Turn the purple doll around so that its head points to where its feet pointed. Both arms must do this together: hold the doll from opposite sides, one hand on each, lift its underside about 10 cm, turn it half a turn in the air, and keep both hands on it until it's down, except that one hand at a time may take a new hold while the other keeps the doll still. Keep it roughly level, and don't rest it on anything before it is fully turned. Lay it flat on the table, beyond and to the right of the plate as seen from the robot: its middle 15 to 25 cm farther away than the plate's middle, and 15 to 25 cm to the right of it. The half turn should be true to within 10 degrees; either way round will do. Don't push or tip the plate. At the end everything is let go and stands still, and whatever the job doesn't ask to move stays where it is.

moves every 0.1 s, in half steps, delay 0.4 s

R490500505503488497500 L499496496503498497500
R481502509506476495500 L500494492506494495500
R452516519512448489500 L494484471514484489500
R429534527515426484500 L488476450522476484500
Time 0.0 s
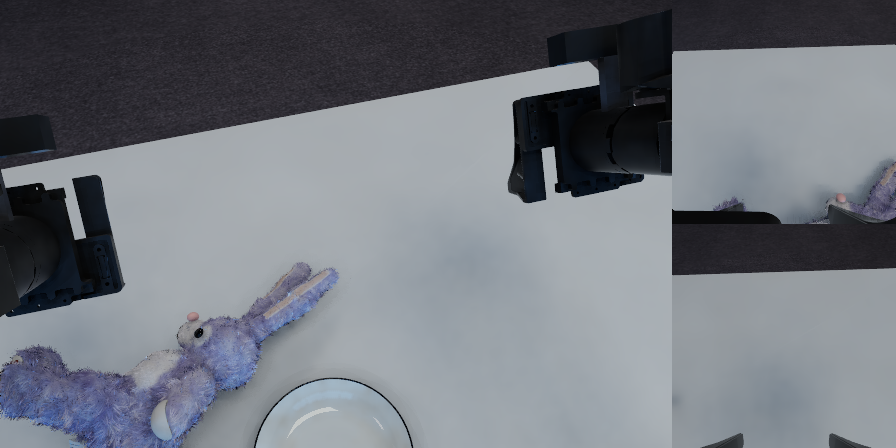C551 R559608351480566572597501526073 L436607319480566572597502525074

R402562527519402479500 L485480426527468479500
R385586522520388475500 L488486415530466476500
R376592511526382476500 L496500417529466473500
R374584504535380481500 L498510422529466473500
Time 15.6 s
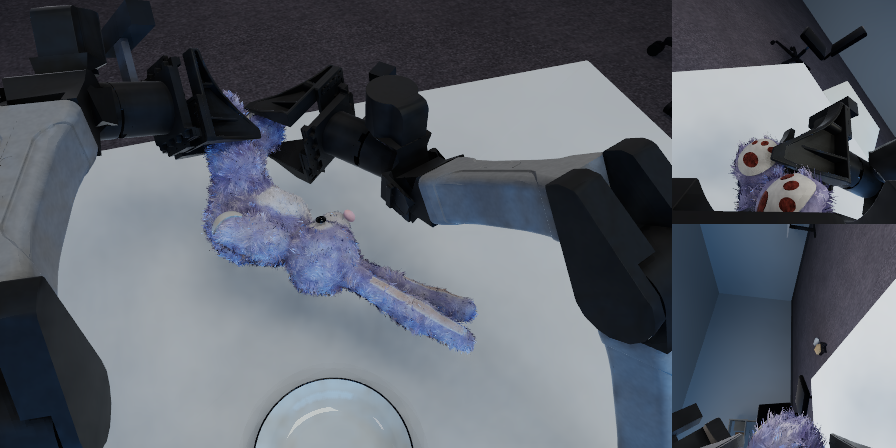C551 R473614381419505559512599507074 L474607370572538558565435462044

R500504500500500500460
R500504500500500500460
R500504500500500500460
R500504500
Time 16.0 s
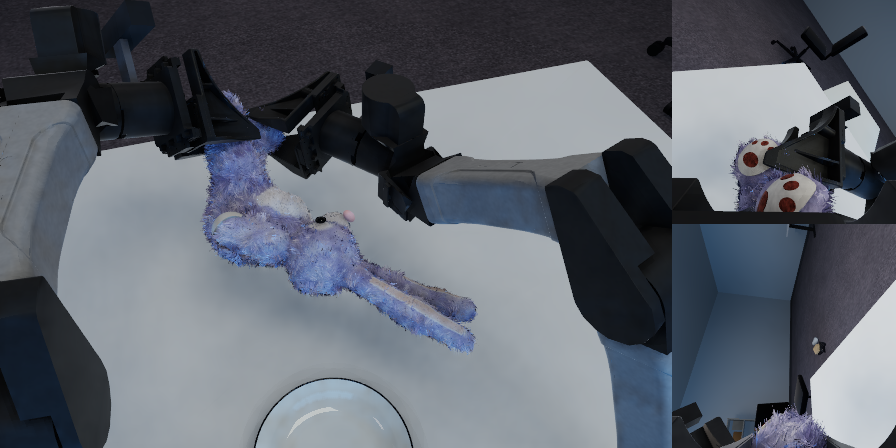C551 R473613381419505559512599508051 L474607370572538558565435462044

R500504500
R500504500
R500504500
R500504500
R500504500
hold
hold
R500504500
R500504500
R500504500
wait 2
R502504501
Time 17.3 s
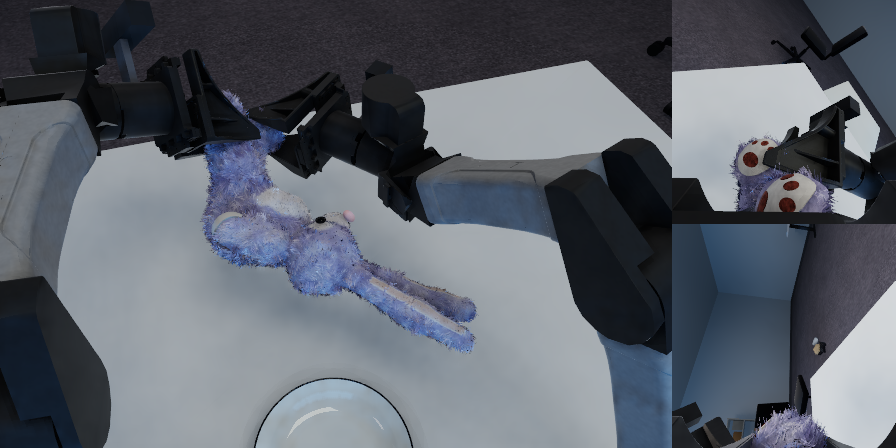C551 R473613381419505559512599508050 L474607370572538558566435462044

R502504499
R502504499
R501504498
hold
R501504498
R502504501
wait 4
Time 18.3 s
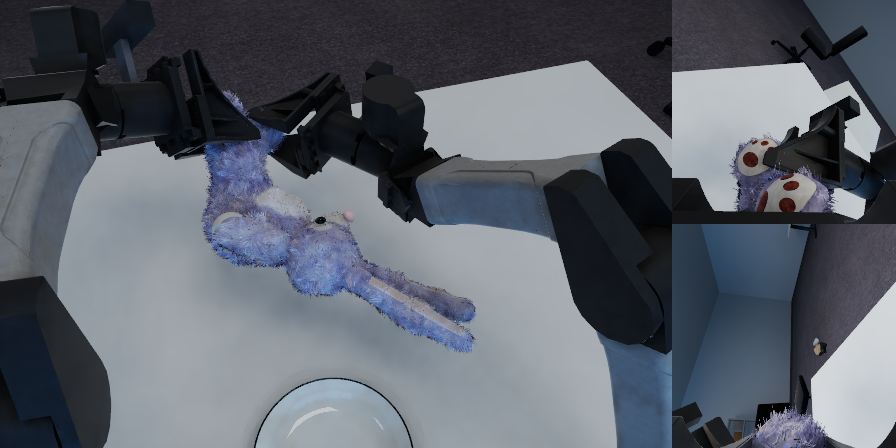C551 R473613381419505559512599509050 L474607370572538558566435462044

hold
L502500501499500498520
L502500501499500498520
L502500501498500499519
L496504505
R500486500 L494504507505498506500
R499488502 L496504505505500506500
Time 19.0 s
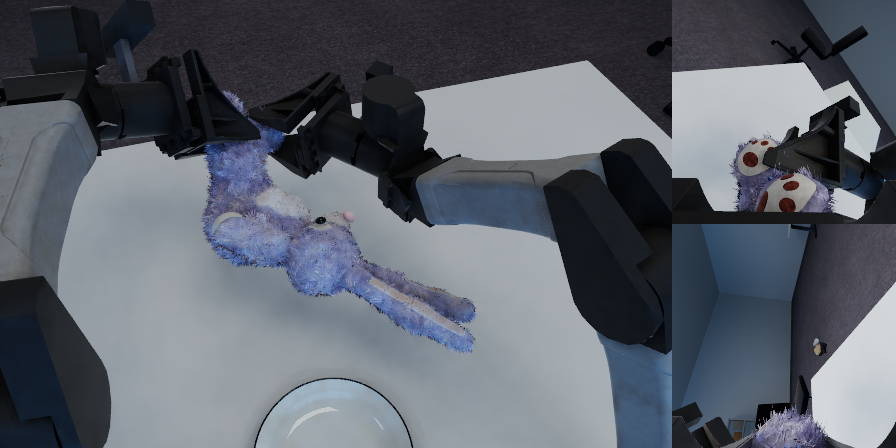C551 R473614381419505559512599509050 L475607370572538558565434462053

R499490502 L496504505505500506500
R501488502 L496504505505500506500
R499488502 L492502500503500505512
R499488502 L488502492501500504512
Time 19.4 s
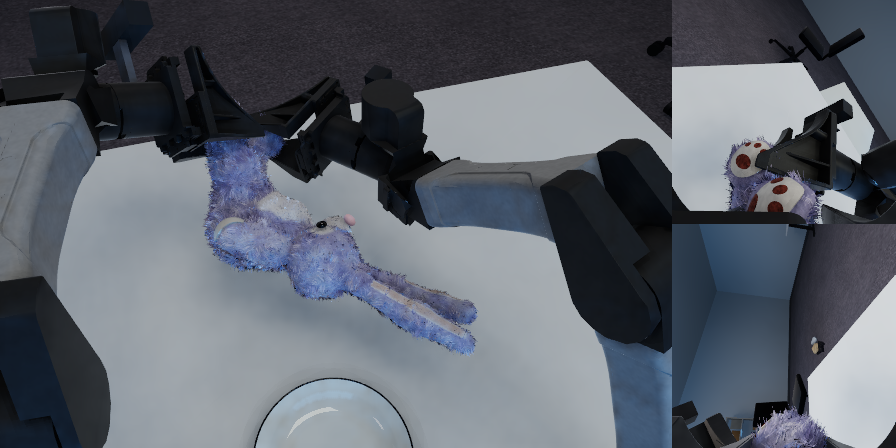C551 R473615381419506559513599508050 L475607369573537558564432464062

R499482502 L466492479496494505506
R499476502505500504490 L452484467494490507500
R499476502505500504490 L442458457490468514500
R499476502505500504490 L439432454488448519500
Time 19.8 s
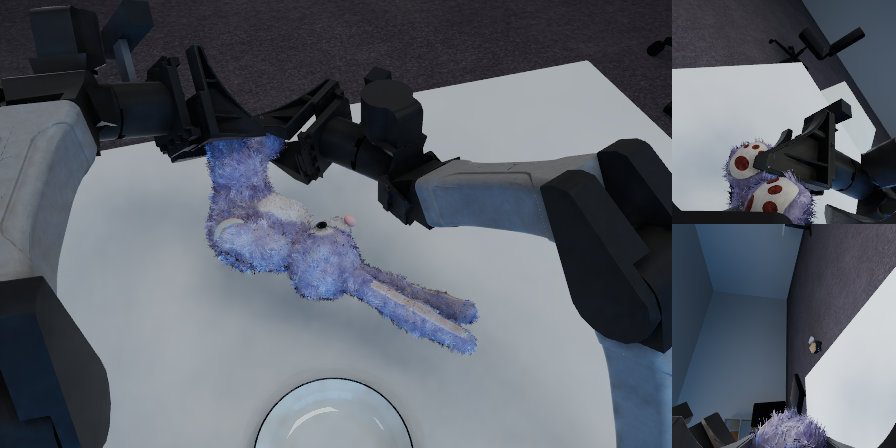C551 R473617381419509559515599506050 L474607370573537558564433462075

R500478500505500504490 L482416440483428516500
R500480500505500504490 L523416432478418510500
R500484500 L570454419470420497490
R500484500 L600484417468424488490
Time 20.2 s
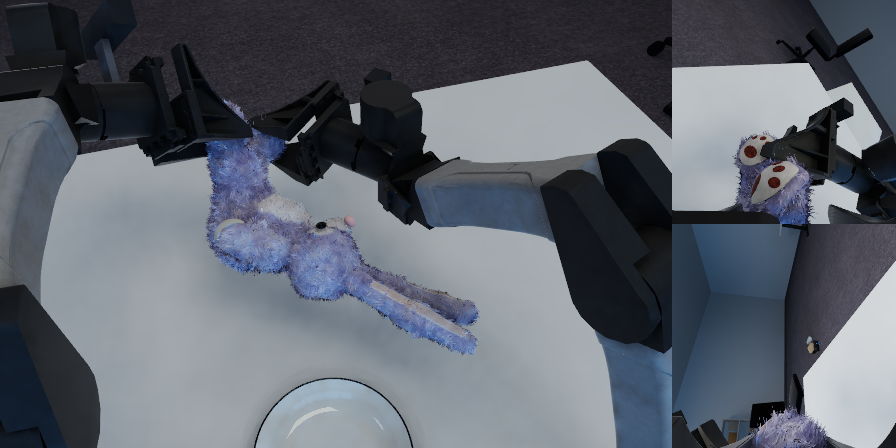C551 R473617381420509559515599506050 L469604366567541561569435468074

R500484500 L602532410463428478500
R500484500 L590556410463428476500
R500486500 L572576415468426476500
R501488498 L564580419475424478500
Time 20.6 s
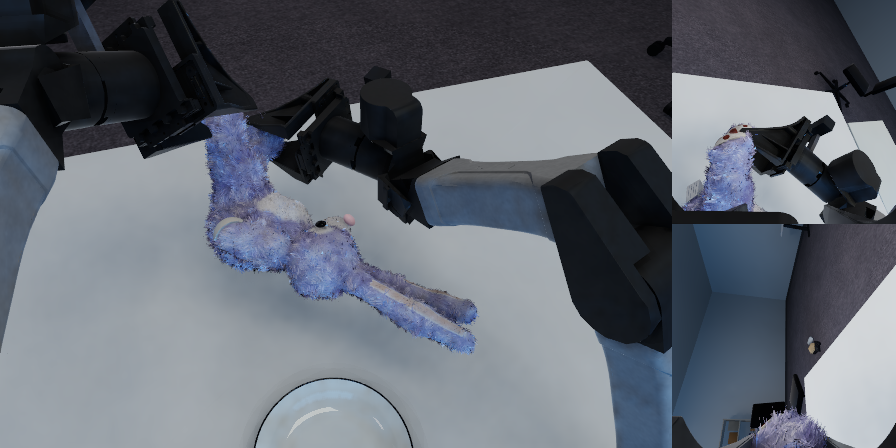C551 R473616381420508559515599506050 L477586353544547577578438493064

R501490498 L555590427484422476500
R501492498 L551598436493422475500
R501494498 L543598446502430473500
R501494498 L542592456508436473500
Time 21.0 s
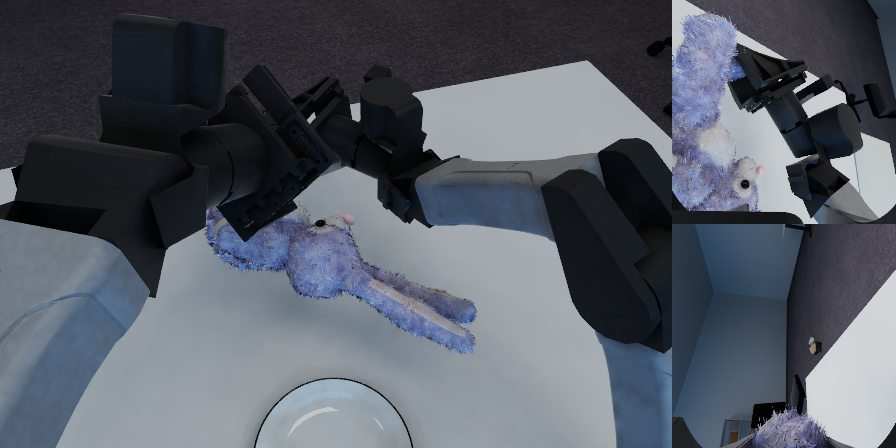C551 R473615381420507559514599507050 L500595331528558576568432526063

R501496498 L528566471510456482500
R501496498 L518542482507474490500
R501496498 L499514502509482492500
R501496498 L488502511507484496500
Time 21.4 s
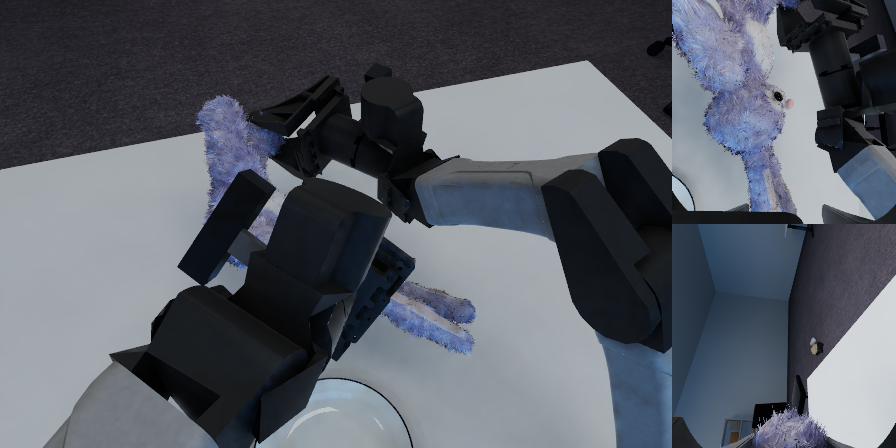C551 R473615381420506559514599508050 L513613315515561578554429545063

L485504508505488497500
L486508506504490501500
L486510504501492502500
L487514502501494502500
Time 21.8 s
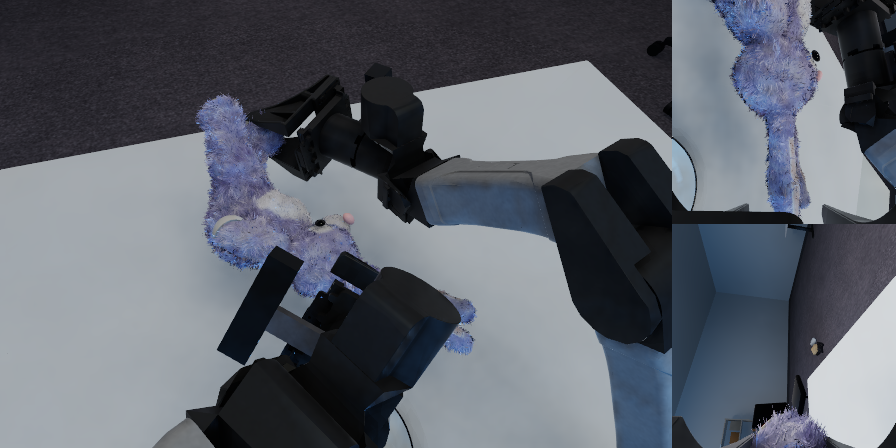C551 R473614381420506559513599508050 L517617312512558580547426547063

R500504500 L489514501
L492510500
hold
hold
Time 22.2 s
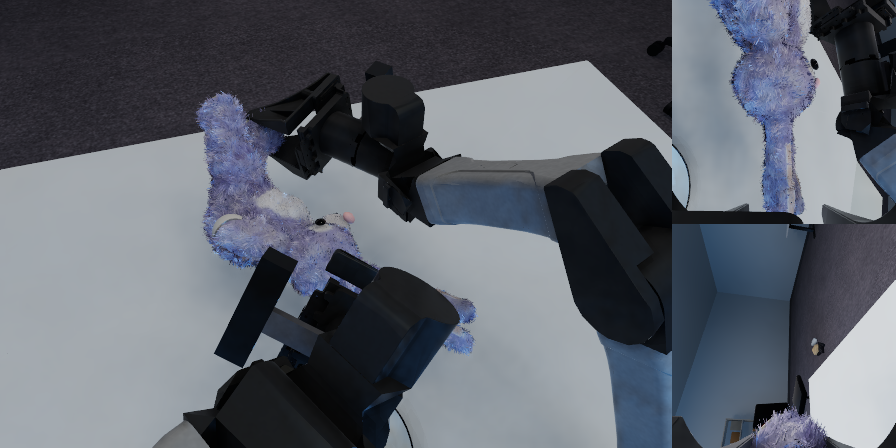C551 R473614381420506559513599509050 L516616312510557581545425547063

hold
hold
hold
hold
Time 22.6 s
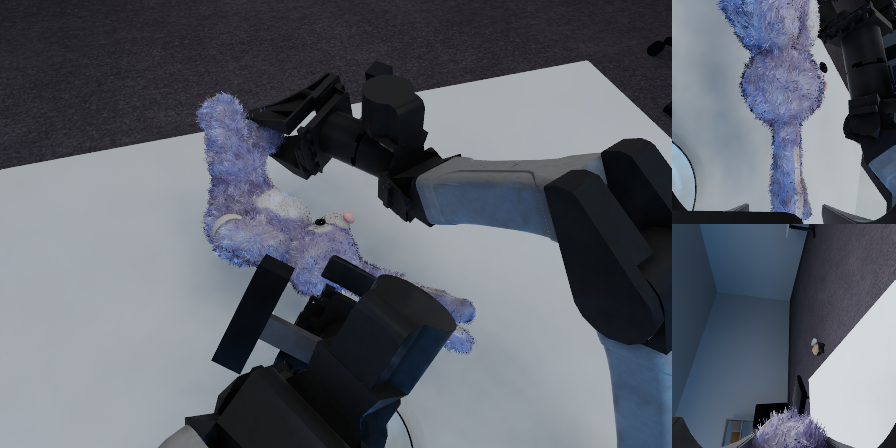C551 R473614381420506559513599509050 L515618312508557581546425548063

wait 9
L506498508503498497500
L512496516507498496500
L515510534512496495500
L517526549512496495500
L513546554506496500500
L506554556503496505500
L499540544
L498530529499498504500
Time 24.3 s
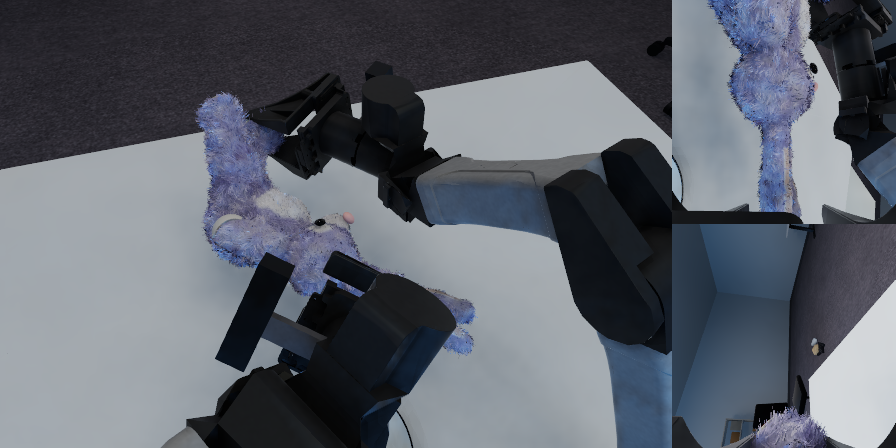C551 R473614381420506559513599509050 L517617314510554584543422545063

L500518515
L503512509
L502512507
L502512507
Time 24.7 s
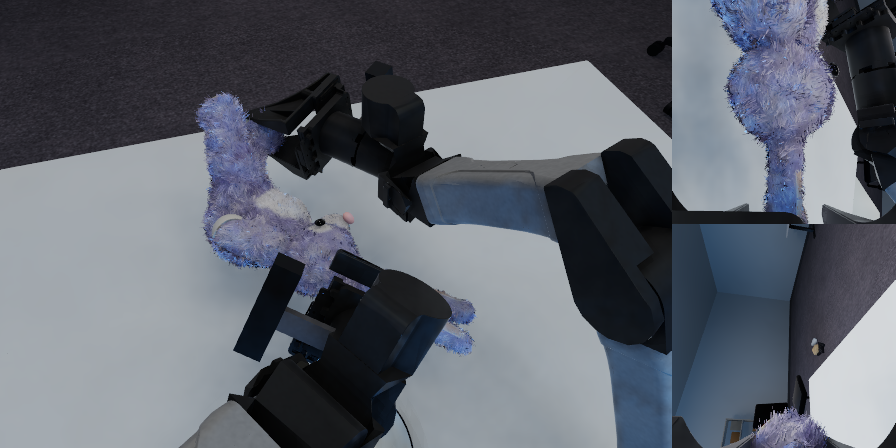C551 R473614381420506559513599509050 L517625321506553585542422546063

L502514507
L502514507
L503510505497502503460
L501502504499502502460
L501496502500502500460
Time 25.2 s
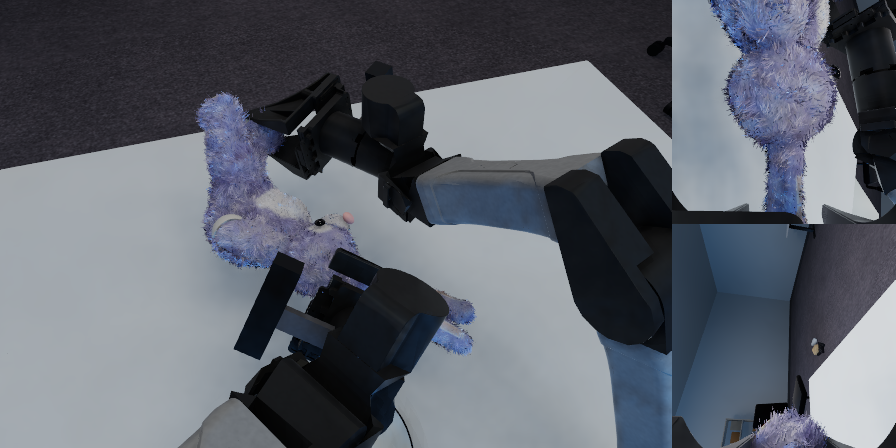C551 R473614381420506559513599509050 L517625322506553585542422545063

L500498500500500500472
L501496502500500500476
L500496500500500500476
L500496500500500500477
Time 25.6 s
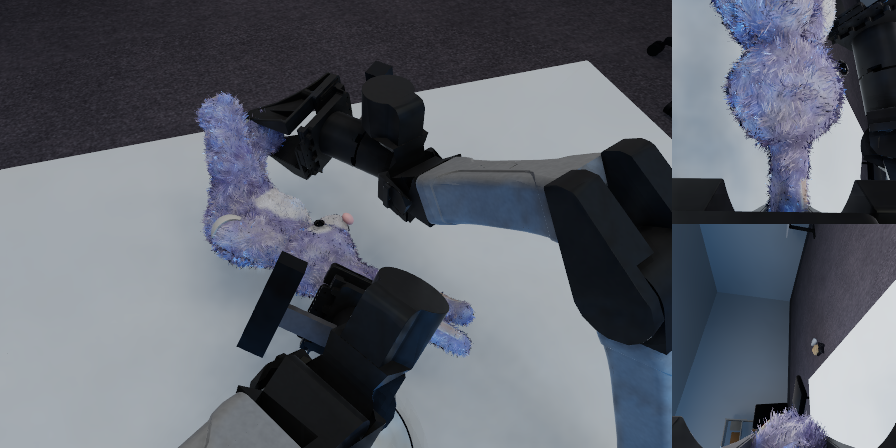C551 R473614381420506559513599508050 L517627322506554584544423546025

L499496502
L500496500
L502496501
L502496501
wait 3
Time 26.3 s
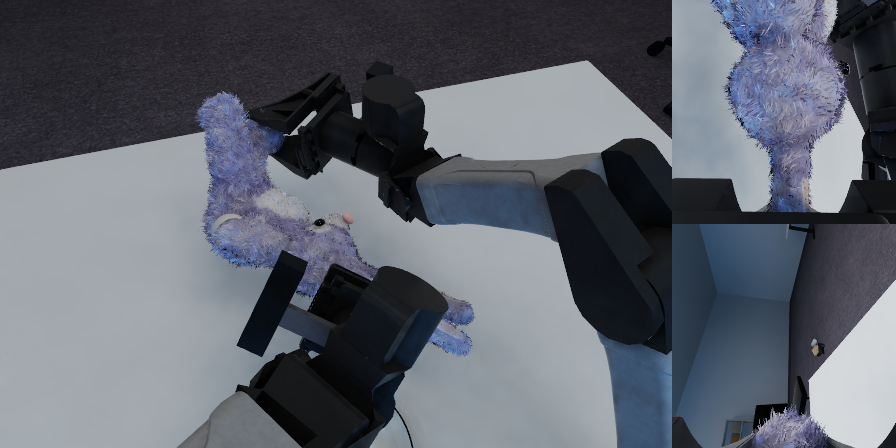C551 R473614381420506559513599508050 L517627322506554584544423546024

hold
R507500504500504500490 L505498497502506501490
R516498511501510502490 L511496493502512501490
R546494522501524504490 L516496480501528502490
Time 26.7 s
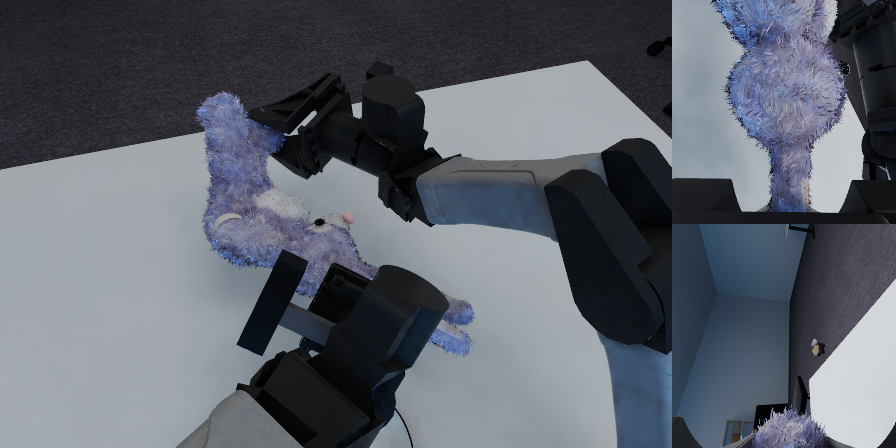C551 R473614381420506559513599508050 L517627322506554584544423547024

R576490531503538505490 L522496467501544504490
R617484535502554507490 L523494451505562506490
R640474536504564507490 L520494439508574509490
R658476529504572507490 L513496435508582509490
R668478525503574509490 L508496438510584509490
R673488516502576509490 L503500442510586509490
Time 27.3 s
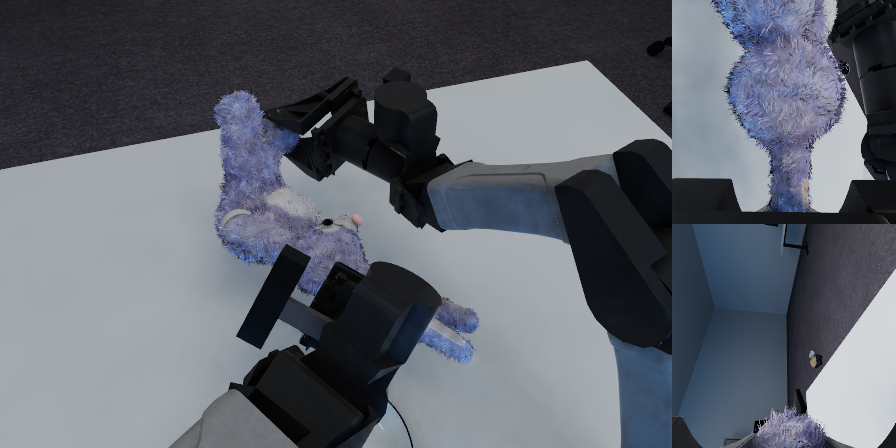C551 R480615384427507568514599504050 L519627320514556581548424544024

R674494506502576507490 L497502447510586507490
R673498496500578506490 L490502455511584505490
R671500487500578506490 L487502461513582504490
R670500478501578504490 L485502473513580504490
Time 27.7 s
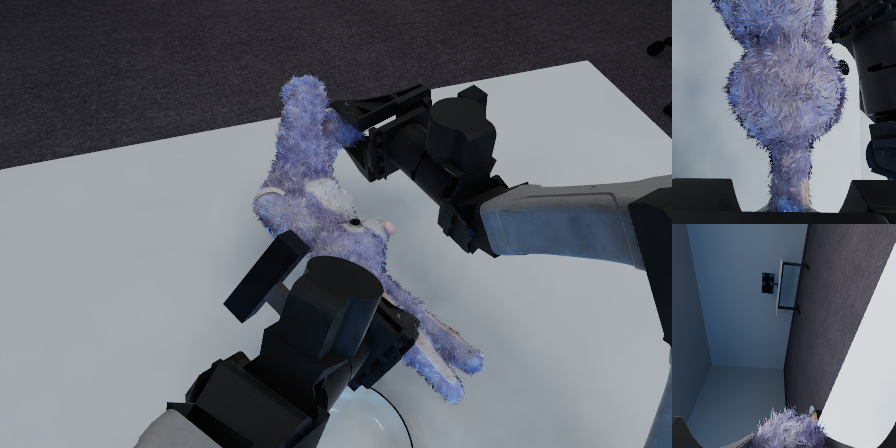C551 R504614386453506588513599500050 L519625314540557572561425525024

R669502472501578504490 L484502483514580502490
R666504462501580504490 L481504492512580502490
R661506452499580504490 L478506496510578501490
R653508444499578504490 L477506501509574498490
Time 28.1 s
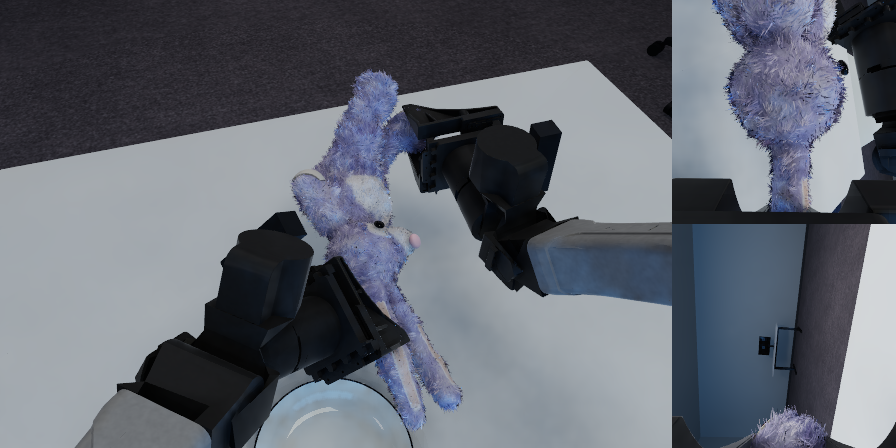C551 R527613384487506599512599496050 L516625311562556555566425502024

R645510435499578504490 L476506503505572497490
R629512432499574504490 L478506510503568497490
R619512431499572504490 L477506514501564496490
R596508437501562504490 L482506520501556496490
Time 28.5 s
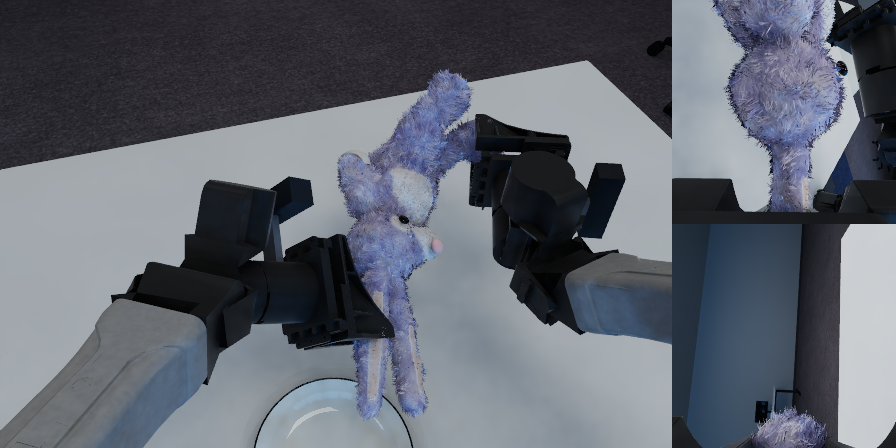C551 R553612376528505596509599493050 L513625314579555528561425474024

R578504442505556506490 L484506525503548497490
R562508462510542507490 L495520538507538498490
R548512479516530511490 L503534551509530498490
R539538501517518512490 L514564557509518498490
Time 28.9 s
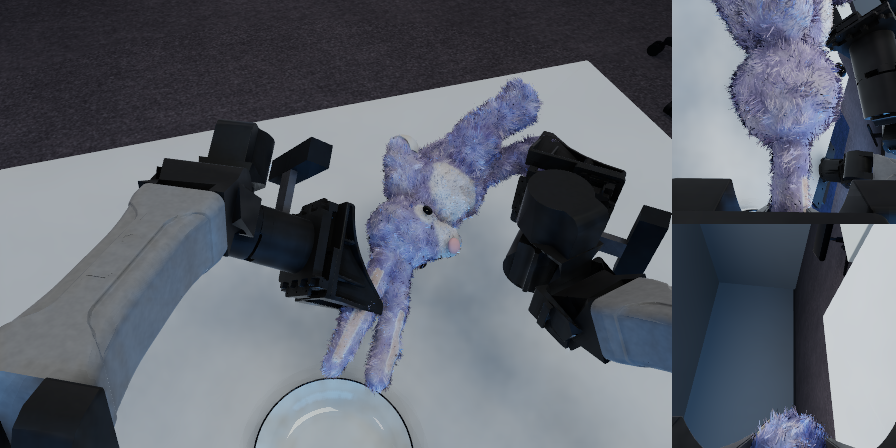C551 R570612367558505581505599490050 L512625323584553503549425455024

R531558522519510512490 L524588559511510499490
R521580527516504509490 L523604542506504502490
R517586528513500506490 L520606537
R511572518509498505490 L514588523504500501490
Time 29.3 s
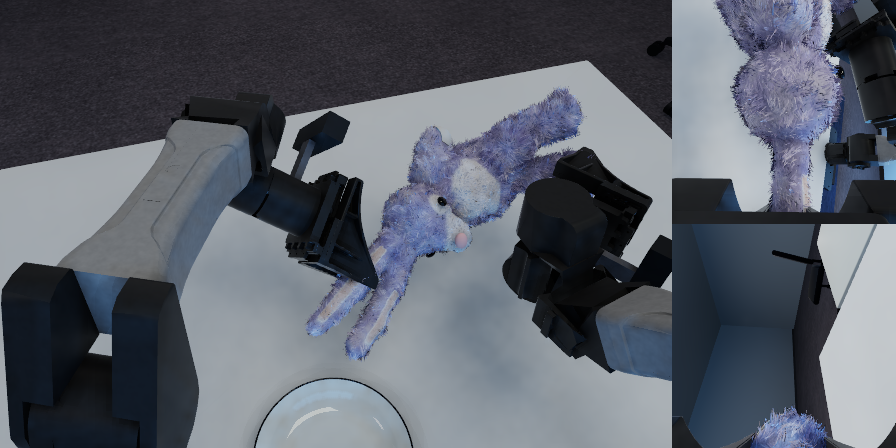C551 R579615363572504569502600492050 L513628332585552492539427444024

R507562511504498501490 L512572510500500500490
R505544504502500501490 L508550502
R504534501500500500490 L507538498
R504526499 L506528495496500499490
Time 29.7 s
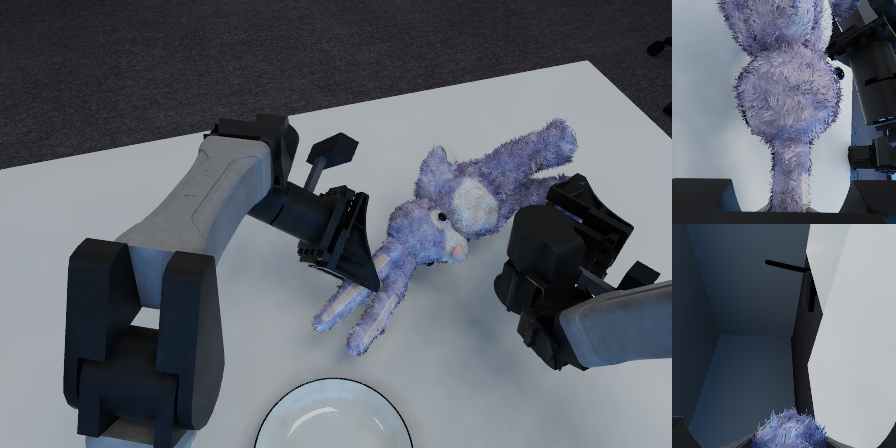C551 R581629367573504568501600492050 L514642337584553491539428443024

R504522499497500497490 L504522493
R504518499 L504518493
R505514497 L505516491
R505512497 L505514491
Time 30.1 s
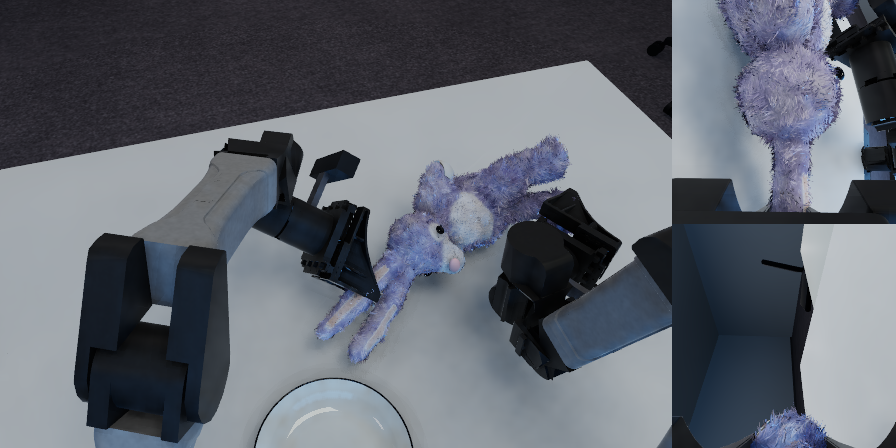C551 R582636367573505568501600493050 L515649338584554491540428443024

R505514497 L505514491
R505514497 L505514489
R503512497 L507514490
R502510499 L505510491494500498521
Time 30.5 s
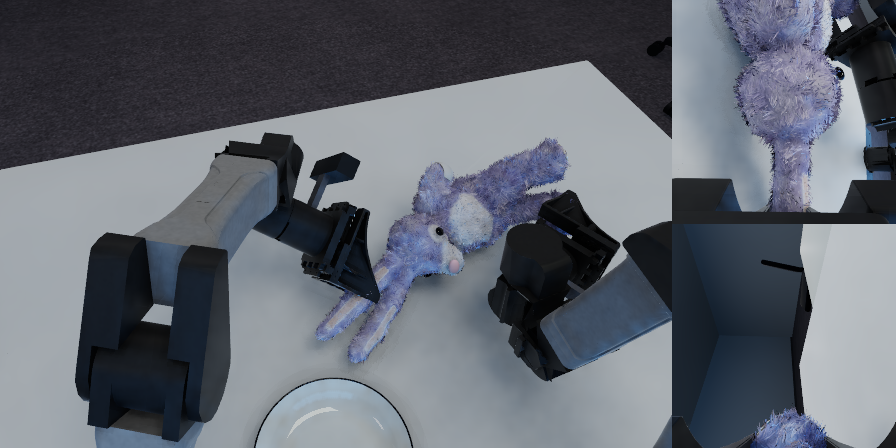C551 R582637368574504568500600493050 L515649339584554491540428442024

R502506501 L504506493496500499521
R502504501 L502502494496500499520
L502502494
L502500494
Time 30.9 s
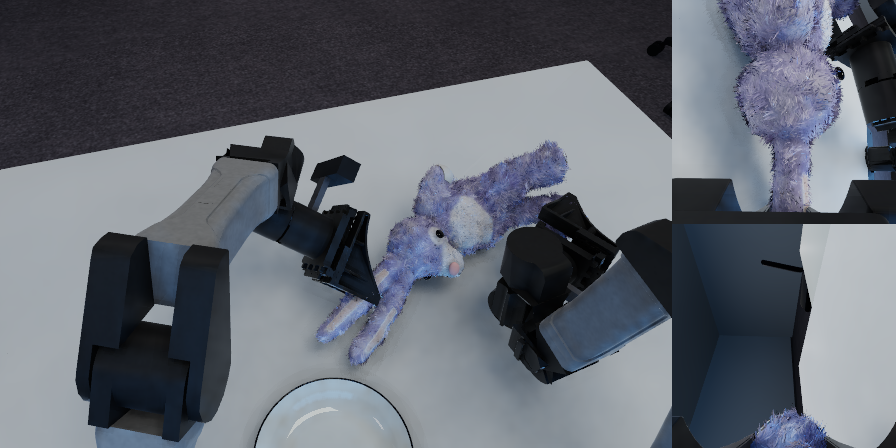C551 R582638367574504568501600493050 L515650338584553491539428442024

L501502496
L501502496
L499502496
L493498489495502503520
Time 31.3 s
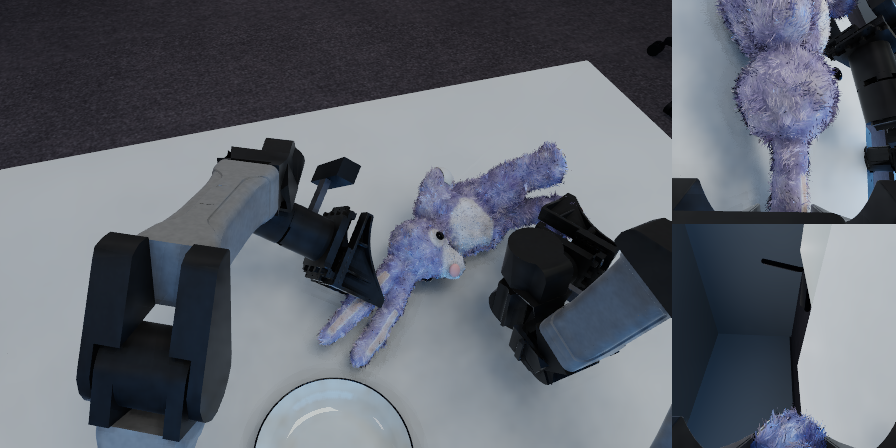C551 R582638367573504568502600492050 L515651338584553491539428443044

L484494483493504502520
L461478484493504502510
L440464490495506503500
L425450505502502501500
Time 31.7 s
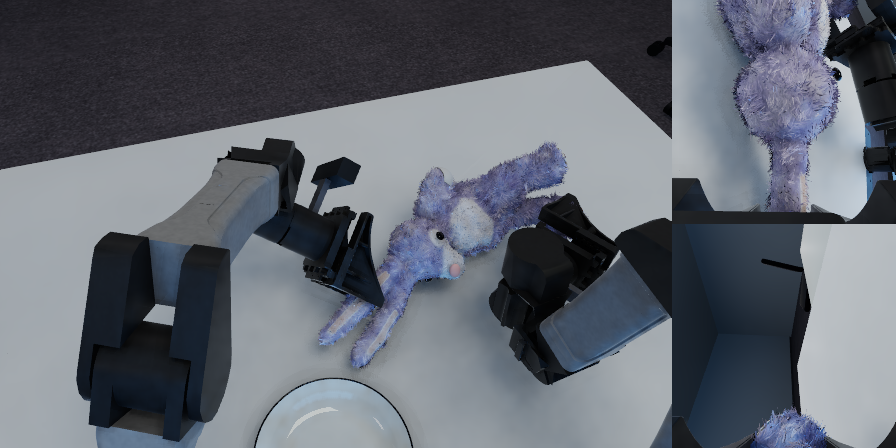C551 R582638367573504568502600492050 L515651338584553490539427444054

L414444516
L430458517506498500510
L455474518508500500510
L479490506504502501506
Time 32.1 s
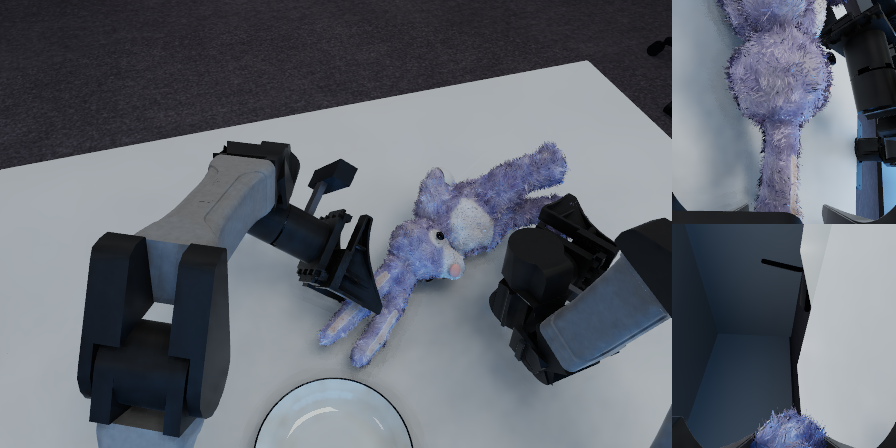C551 R582638367573504568502600492050 L510647336584553486538425446064

L491496503
L493496502
L494494505506502502500
L494494507506502500500
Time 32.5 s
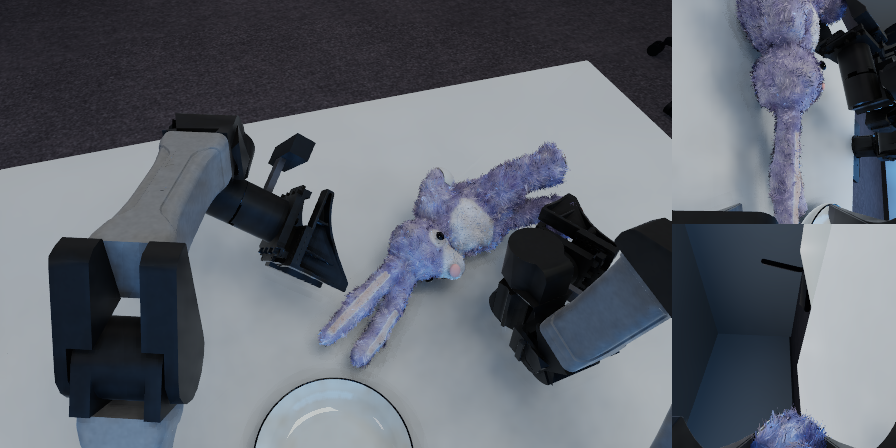C551 R582638367573504568502600492050 L501642339584553490539426446075

L494494507508502500500
L496494505506502500500
L497498503
L499498504
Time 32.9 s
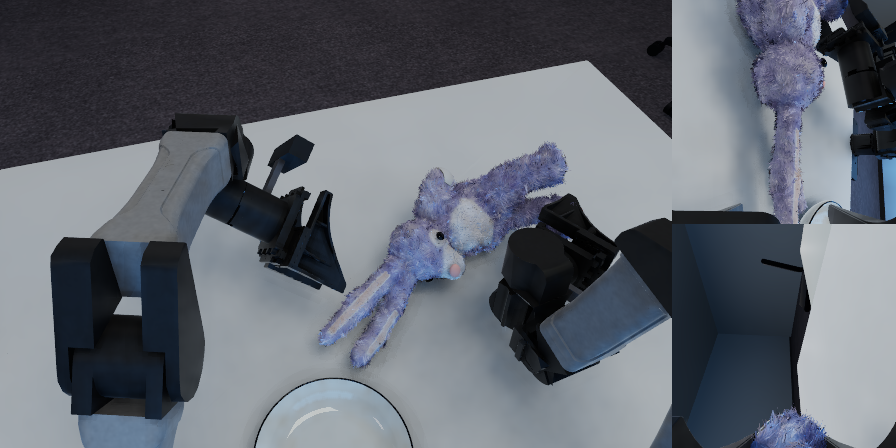C551 R582638367573504568502600492050 L501642338584552489539425446074

hold
hold
hold
hold
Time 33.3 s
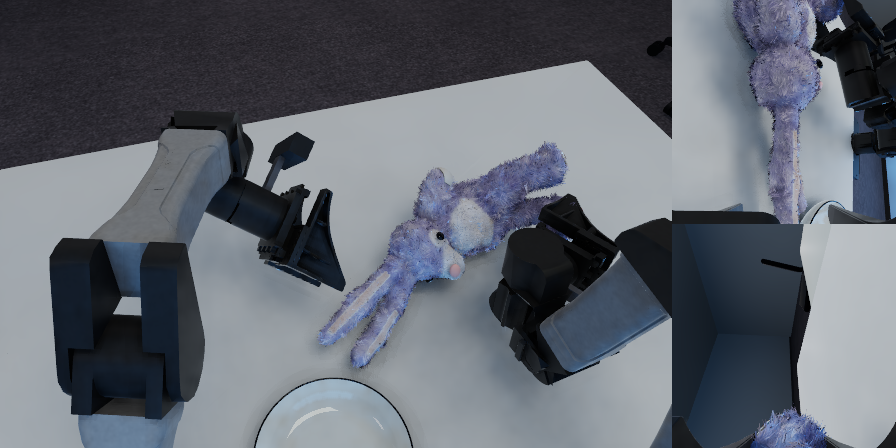C551 R582638367573504568502600491050 L501641339584552489538427443074

hold
hold
hold
hold
R500500500500500500524
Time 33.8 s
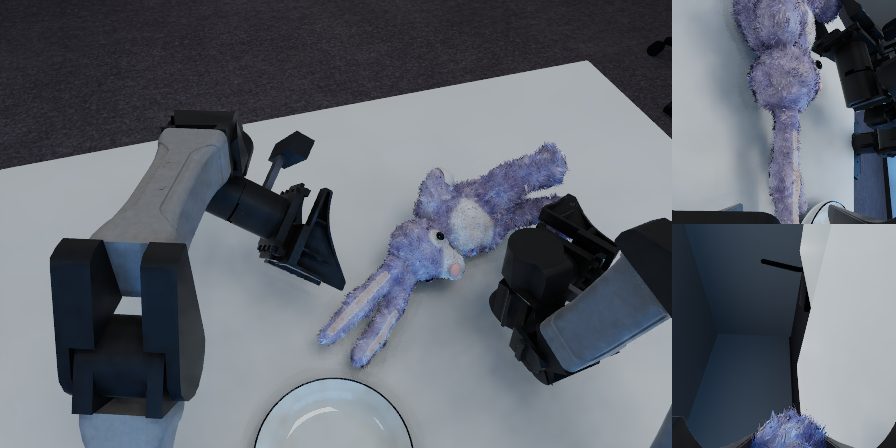C551 R582638367573505568502600491050 L501642339584552489538427443074

R500500500500500500524
R500500500500500500523
hold
hold
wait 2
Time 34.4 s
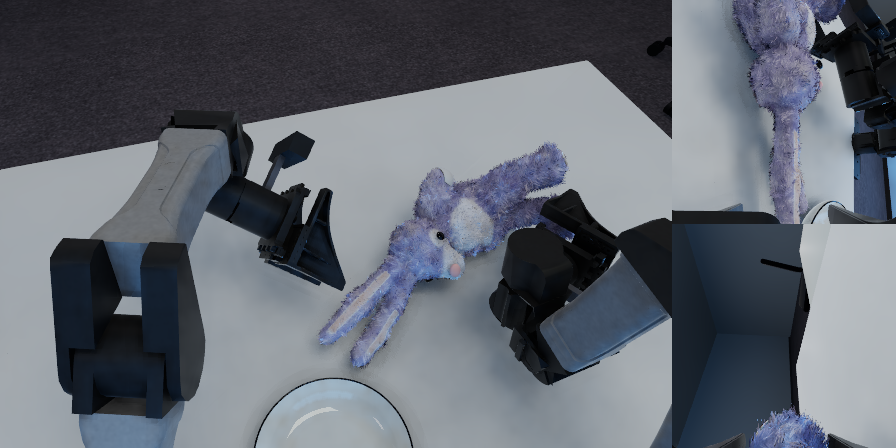C551 R582639367573505568502600491075 L501642339584552489538427443074

R500500494500502500500
R498504487498506501500
R484508470498508501500
R468506455496508501500
R451494448500502500500
R450488450504500499500
R467486465504500501500
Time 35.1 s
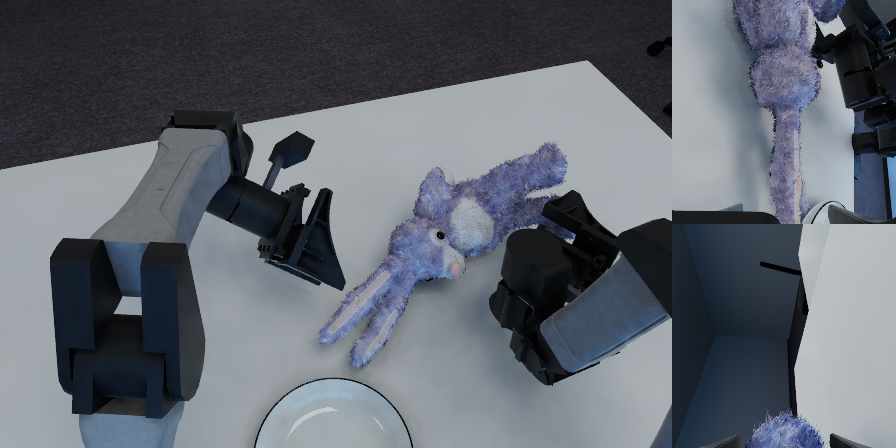C551 R583640366575505566502599489074 L501642339584552489538427443074

R479486481504500501500
R492484491505500504500
R492486498505500504500
R492488500
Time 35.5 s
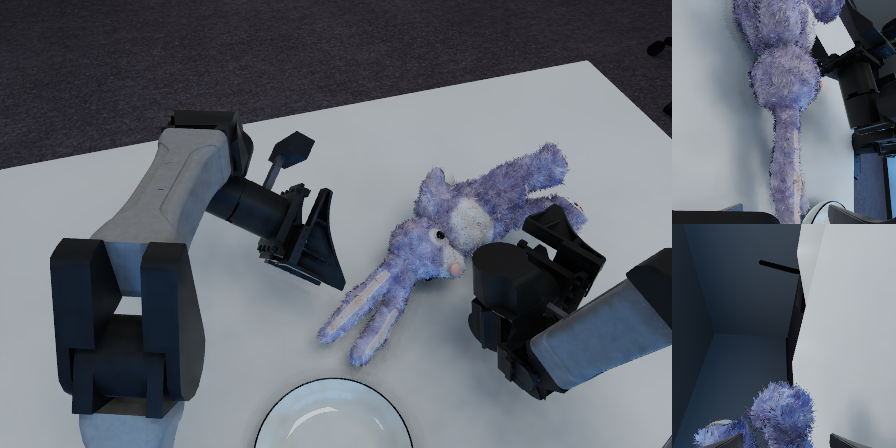C551 R573640359573506568503599489074 L501642339584552489538427443074

R492488500505500504500
R493484502507500504500
R493484504507500504500
R493484504507498504500
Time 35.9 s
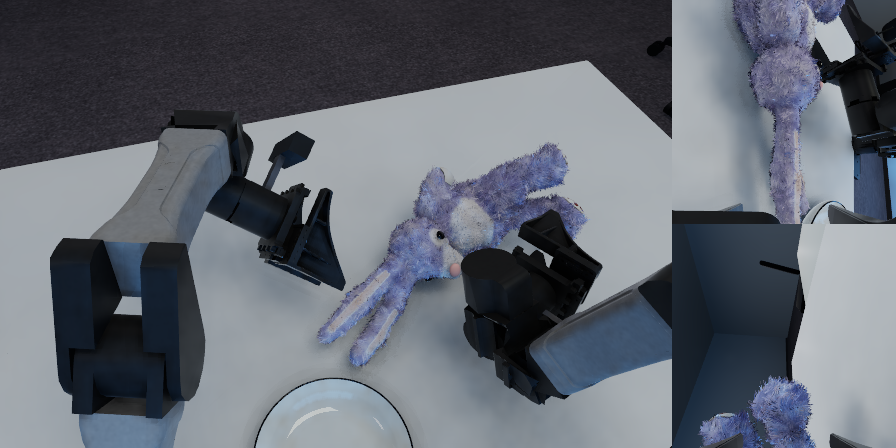C551 R573639358574506567503599488074 L501642339584552489538427443074

R493486504505498504500
R495488503
R497492503
R499498504
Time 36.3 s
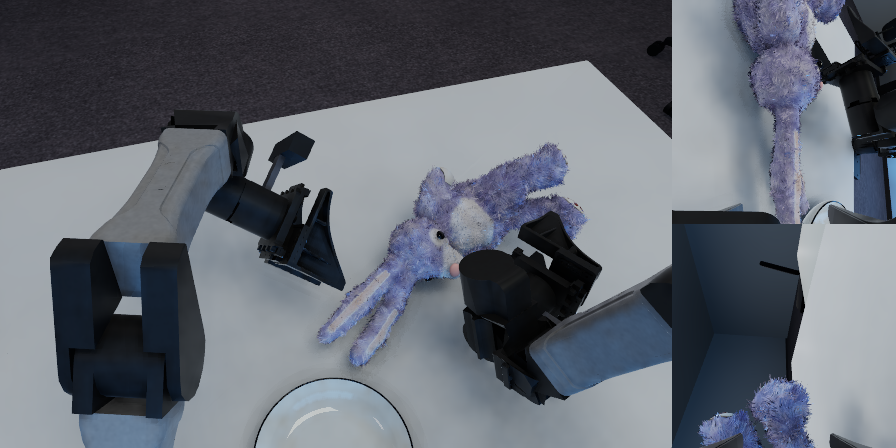C551 R573639357574506567503599489074 L501642339584553489538427443074

R499502502
hold
R500504500
R500506500
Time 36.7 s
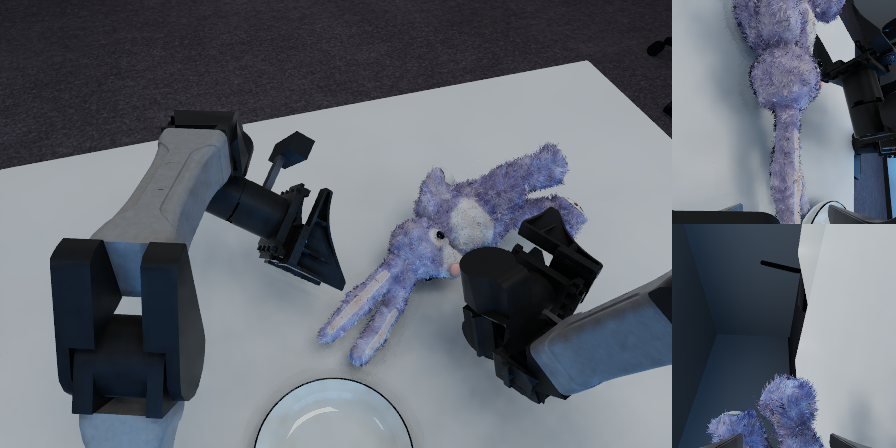C551 R572637358574505567501600491074 L501642339584553489538427443074

R500506500
R500504500
R500504500
R500504500
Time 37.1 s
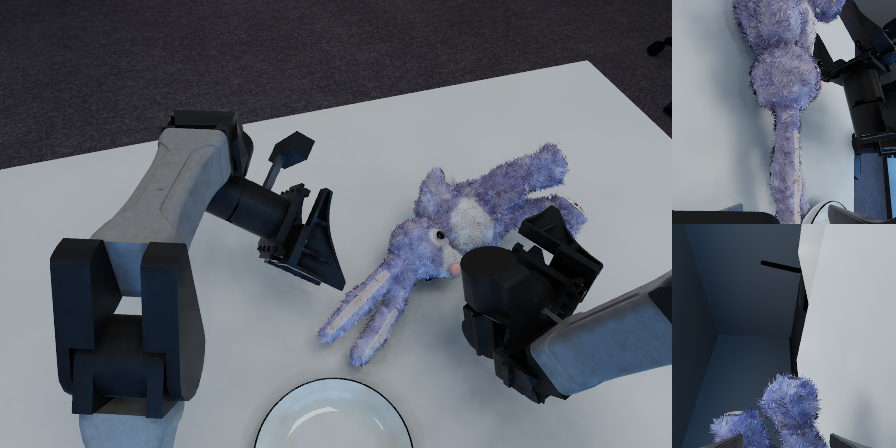C551 R572637358574505568501600492074 L501642339584553489538427443074

R500504500
R500504500
R500504500
R500504500
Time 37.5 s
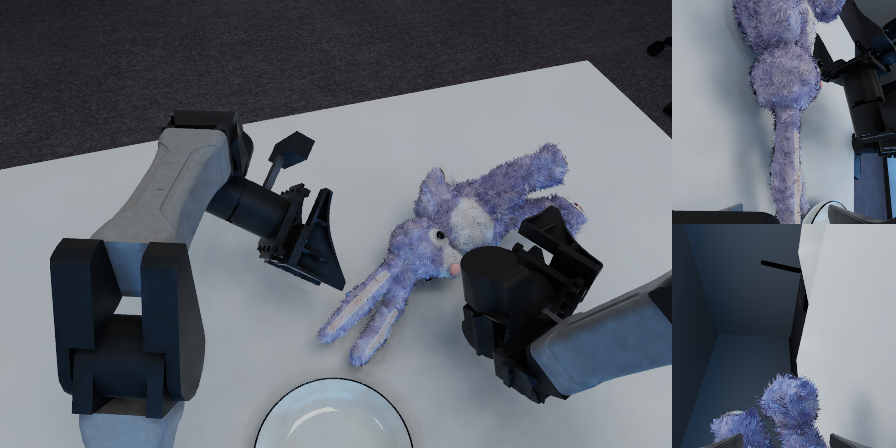C551 R572637358574505568501600492074 L501642339584553489538427443074

R500504500
hold
hold
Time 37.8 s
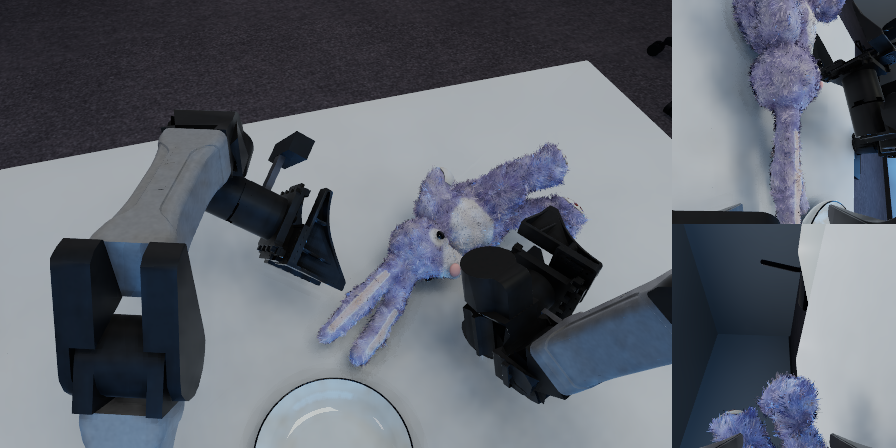C551 R572637358573505568501600492074 L501642339584553489538427443074

done
